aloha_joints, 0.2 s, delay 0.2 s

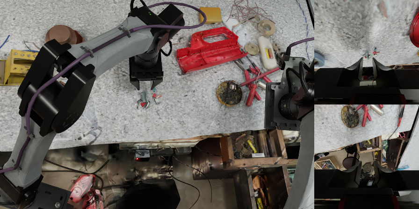R joints -8 89 84 -64 0 -23, 317 -291 175, 35 -5 -93, 22 -97 14, 39. L joints -25 124 101 -62 -1 -45, 363 36 49, 9 -2 -100, 34 -94 5, 31. Camera -2 -3 843, 37 -1 -93, 28 -95 13
[-0.439, 2.157, 1.763, -1.090, -0.016, -0.784, 0.36, -0.148, 1.555, 1.464, -1.113, 0.001, -0.394, 0.45]

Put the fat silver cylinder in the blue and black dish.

[-0.442, 2.177, 1.753, -1.097, -0.007, -0.780, 0.35, -0.144, 1.552, 1.475, -1.129, 0.015, -0.392, 0.46]
